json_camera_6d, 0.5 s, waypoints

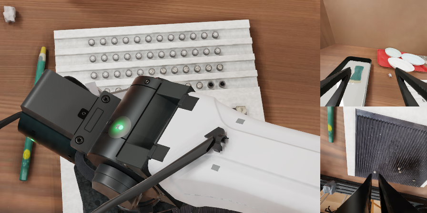R -32 100 674, -9 33 94, 96 -24 17, 15. L -294 -56 582, -4 -91 40, 100 -5 -2, 95. Camera 730, 7 -32 -94
{"right": {"position": [-0.032, 0.100, 0.674], "rotation": [-0.282, -0.914, 0.290, 0.955, -0.240, 0.174], "gripper": 0.015}, "left": {"position": [-0.294, -0.056, 0.582], "rotation": [-0.044, -0.401, -0.915, 0.998, -0.054, -0.024], "gripper": 0.095}}

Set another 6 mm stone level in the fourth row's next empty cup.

{"right": {"position": [-0.032, 0.108, 0.686], "rotation": [-0.277, -0.916, 0.292, 0.957, -0.236, 0.166], "gripper": 0.015}, "left": {"position": [-0.294, -0.056, 0.582], "rotation": [-0.044, -0.400, -0.915, 0.998, -0.054, -0.024], "gripper": 0.095}}
